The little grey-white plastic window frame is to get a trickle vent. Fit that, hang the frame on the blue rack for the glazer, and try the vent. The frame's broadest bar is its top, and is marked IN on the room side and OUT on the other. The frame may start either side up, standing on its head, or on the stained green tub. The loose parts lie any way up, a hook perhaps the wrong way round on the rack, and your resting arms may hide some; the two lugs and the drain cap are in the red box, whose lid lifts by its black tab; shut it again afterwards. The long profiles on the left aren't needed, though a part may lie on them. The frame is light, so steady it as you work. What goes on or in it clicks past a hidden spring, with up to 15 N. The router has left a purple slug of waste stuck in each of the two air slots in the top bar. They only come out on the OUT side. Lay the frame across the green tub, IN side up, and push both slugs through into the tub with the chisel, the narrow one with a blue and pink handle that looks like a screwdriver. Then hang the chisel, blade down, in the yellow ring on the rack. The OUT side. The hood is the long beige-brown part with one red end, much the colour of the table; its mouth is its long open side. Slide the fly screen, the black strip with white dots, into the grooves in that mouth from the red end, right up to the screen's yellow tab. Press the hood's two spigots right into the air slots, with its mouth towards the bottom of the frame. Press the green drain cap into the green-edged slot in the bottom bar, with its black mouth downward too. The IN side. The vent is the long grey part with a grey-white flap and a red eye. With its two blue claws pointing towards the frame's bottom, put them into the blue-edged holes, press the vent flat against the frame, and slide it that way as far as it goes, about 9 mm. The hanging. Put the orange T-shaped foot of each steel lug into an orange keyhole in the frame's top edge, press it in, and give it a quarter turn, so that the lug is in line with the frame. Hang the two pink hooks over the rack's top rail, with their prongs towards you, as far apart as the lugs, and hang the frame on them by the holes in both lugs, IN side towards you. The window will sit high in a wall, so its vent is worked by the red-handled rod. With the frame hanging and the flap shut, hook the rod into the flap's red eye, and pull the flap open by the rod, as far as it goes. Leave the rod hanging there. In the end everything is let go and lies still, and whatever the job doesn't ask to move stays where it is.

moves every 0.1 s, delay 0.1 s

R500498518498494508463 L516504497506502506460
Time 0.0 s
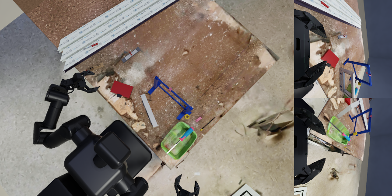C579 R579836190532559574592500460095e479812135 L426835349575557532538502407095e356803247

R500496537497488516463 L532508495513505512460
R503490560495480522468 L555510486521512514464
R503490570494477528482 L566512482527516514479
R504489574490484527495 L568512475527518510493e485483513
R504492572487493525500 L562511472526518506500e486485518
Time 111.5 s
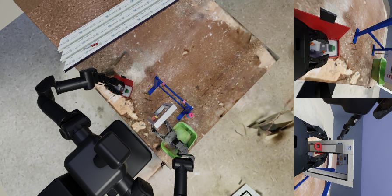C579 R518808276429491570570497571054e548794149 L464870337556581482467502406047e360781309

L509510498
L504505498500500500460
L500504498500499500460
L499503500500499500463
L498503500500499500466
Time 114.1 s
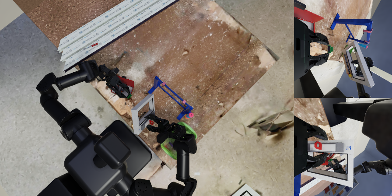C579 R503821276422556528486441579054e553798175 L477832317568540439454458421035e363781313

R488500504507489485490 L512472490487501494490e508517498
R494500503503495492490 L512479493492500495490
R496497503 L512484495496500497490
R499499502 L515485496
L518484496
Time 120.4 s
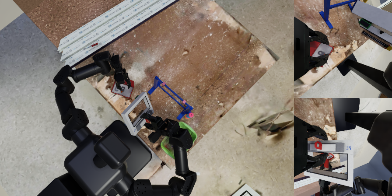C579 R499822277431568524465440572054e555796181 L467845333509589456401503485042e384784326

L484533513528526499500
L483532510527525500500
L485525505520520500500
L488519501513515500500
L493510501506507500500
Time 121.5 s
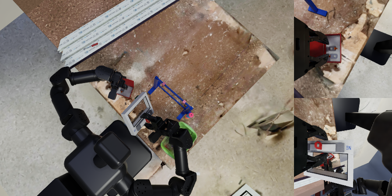C579 R499822277431568524465440572054e555796181 L460863341501600504405499533042e379782324

L500523498
L500517499
L499513498
L499507499499500500460
L499503499499500500460
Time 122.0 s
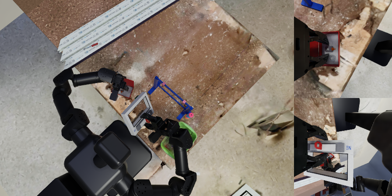C579 R499822277431568524465440572054e555796181 L460872341501600503405499533037e381787323

L500501499500499500468
L500501499500500500474
L500501498500500500473
L500501499500500500473
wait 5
R506496503506506498490 L500489499
R512491506513512496490 L500478499
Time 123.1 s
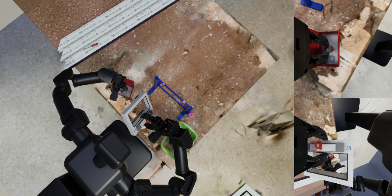C579 R499821278431568526466438571054e554796179 L460872341500600503405499532027e381786323

R519488506518518495490 L503474501499499499490
R522487506520522494490 L506476502498498498490
R524483503521522496490 L509478498495497496490
R523479502523520497490 L512478496492495495490
R526483500524519497490e480488446 L522470489485491491490
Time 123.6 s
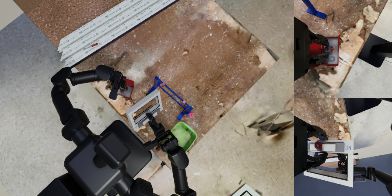C579 R509811284453553571482416551054e552792156 L462862337504600495405505529027e380783324

R525487498524518498490e476490452 L531462484478488487490
R524492497523517498490 L539459481475485484490
R522495496523516497490 L543460478474483483490
R520497493522517497490 L537470479478485486490
R520498492522519497490 L529479483482487489490e496511493
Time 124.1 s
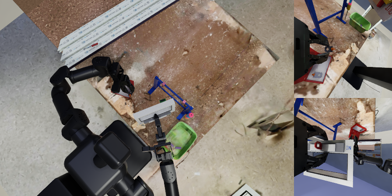C579 R524800285484513598485402510054e540790136 L480843326534585459407536497027e380783324

R518494490521520497490 L528486483485488489490e495513491
R518492489520520498490 L529490481486488488490
R517489488518520499490 L536495474483485485490
R516488489516520500490e445537508 L544499469481482483490
R513488491514516500490e452530511 L539502465481483485490
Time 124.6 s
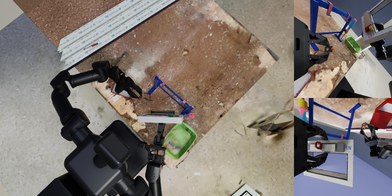C579 R534794280518476595476405481054e519805132 L499836316565558451424552461027e378790319

R512490492511514500490 L535499466482484485490
R506495495506508500490 L528494471484486487490e497531473
L522492474486488489490e498528472
L519485477486488489490
L516483476486489489490
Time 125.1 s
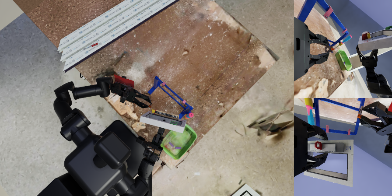C579 R538791277533465588472408473054e505813136 L516834302588525461453552428027e376804307

L515478474485488487490
L514475474484487486490
L509478476486490489490
L505480482489493491490
L502482488494495494490
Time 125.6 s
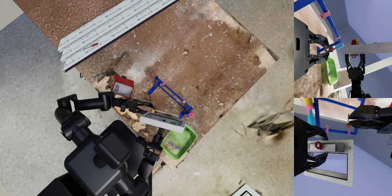C579 R538791277533464587472408473054e505813136 L523823291597496478481538410027e375814292

L500484490496497496490e497505485
L497482492e495501490
L495481494
L497487497
L499495500
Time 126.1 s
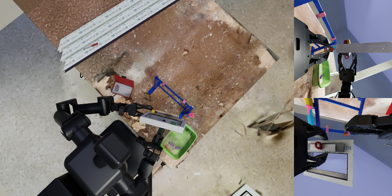C579 R538791277533464587472408473054e505813136 L522815287598490482486534407027e373815287

hold
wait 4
L500495500500503496490
L500490500499507492490
L501493502499505495490
L501495502
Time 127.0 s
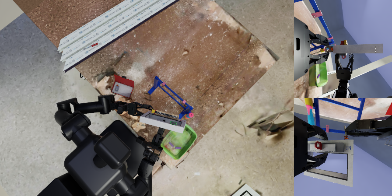C579 R538791277533464587472408473054e505813136 L521811287596484477483534408027e375816288

L500496498
L499497497
L499500496
L499501496
L499500496
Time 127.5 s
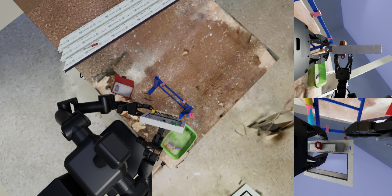C579 R538791277533464587472408473054e505813136 L521810286596484476483535408027e375816288

L499500495
L500500498
L500499501
L501498502501500501490
L501498503
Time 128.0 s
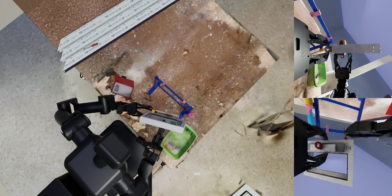C579 R538791277533464587472408473054e505813136 L521810286596484476483534408027e374815288

L500497500501498503490
L500497498501497506490
L497496496502498506490
L495496498502499505490
L497496498
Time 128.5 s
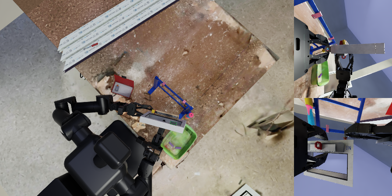C579 R538791277533464587472408473054e505813136 L521810286598493480483535408027e372813289

L499495498
L500496499
L500497500
hold
hold
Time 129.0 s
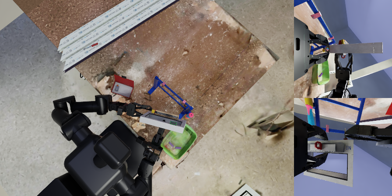C579 R538791277533464587472408473054e505813136 L520809285598494479482535408027e370812290

L499496500
L498493499
L498494499
L499496499
L500496499
L500496499
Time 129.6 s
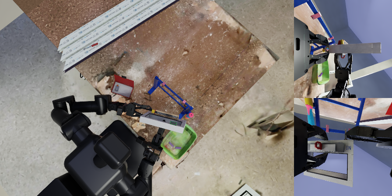C579 R538791277533464587472408472054e506813136 L520808285598495480483535408027e370811291

L500496499
L500497499
L500497499
L500498499
R501501502499498500490 L500498499500501500490
R501501503499497499490 L500498499501502500490
R500499504498495498490 L500498499502506501490
R501499506497493497490 L500499499502509502490
R501498509496490496490 L501499501504511503490
R501498511496487495490 L501499501505512504490
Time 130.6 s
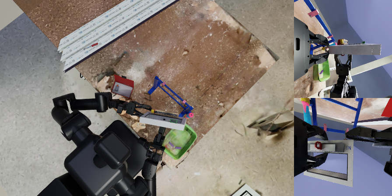C579 R537790279524466591473408472054e513810135 L520808285596498471473536411027e372810295

R500497512495485494490 L501498501505514504490
R501497513495485493490 L501499502505516504490
R500496514495484493490 L501498502505517504490
R500496514495484493490 L501498502506517505490
R499495514495484492490 L502497503506516505490
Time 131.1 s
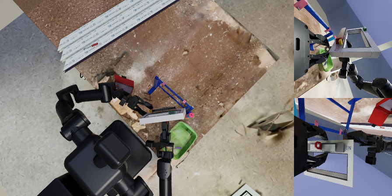C579 R536789286494472596474408472054e532801138 L519809284583509446447540425027e380807306

R499496514495484493490 L503497503505516504490
R500496512496486494490 L503497503504514504490e531503513
R501496511497488494490 L504496504504512503490
R501497510497490495490 L503496504503510503490
R502498509498492497490 L503497504502509502490
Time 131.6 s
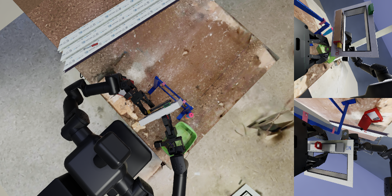C579 R533787291466481592472408471054e545796147 L519809284565521427426540446027e393807313

R502499507498495498490 L503497504501506502490
R503500505499498498490 L502498504500503501490
R502501503 L501499502
R503502502
R503502501
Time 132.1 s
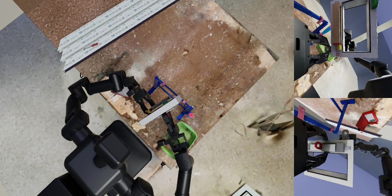C579 R532787293458484589472409471054e548795152 L520808285559524422421540453027e399807316

R503502501
R502502500
R502502500
R502502500
R502502500
R502502500
R502502500 L500499500
R502502500 L500499500500500500517
R502502500 L500499500500500500517
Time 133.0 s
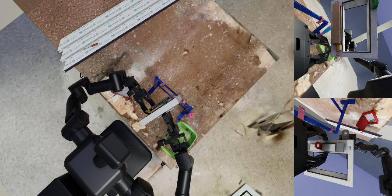C579 R532787294458484590472409471054e548795152 L520808285558523422421539453028e399807316

R502502500 L500499500500500500515
R498495500 L500504501501499501507
R498495500 L500504501
R498496500 L500503501
R498496500 L500503501
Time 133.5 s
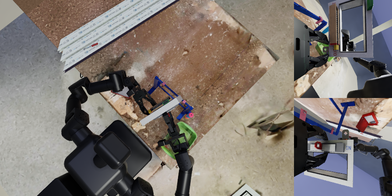C579 R533788294459485590471408472054e548795152 L520807284558523422421540453043e399807316

R499497500 L500502501
L492498511
L484495521
L484496523
L487498518499498501500
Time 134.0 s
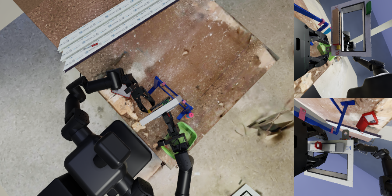C579 R533787294459485590471409471054e549795152 L516806289558523422421540453043e395805317

L488502514498494502487
L488506513498492503487
L484513511496487505490
L482517513495482506495
L471527517493475510500e437470481
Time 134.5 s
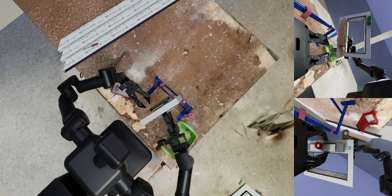C579 R533787294459485590471409471054e549795152 L510808298570523433429534438031e382799315

L466532521491470512500e434460475
L473526509494481509500
L472527509494480509500
L481517510495484506500
L473525511493479509500
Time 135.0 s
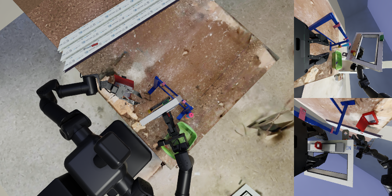C579 R533787294459485590471409471054e549795152 L498819307589529464459518411030e358787303

L468529524491467511500
L459535523489463513500
L459534524489463512500
L461533523490463512500
L462533524490463512500
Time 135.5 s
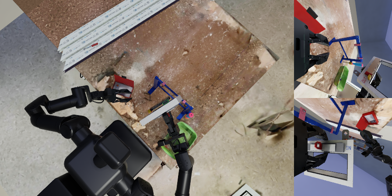C579 R533787294459485590471409471054e549795152 L480836321588546515517499401030e347788279

L464530523490464511500
L465529524490464511500
L467527525491464510500
L470526526492465509500e540552481
L470528527492466509500e549553485
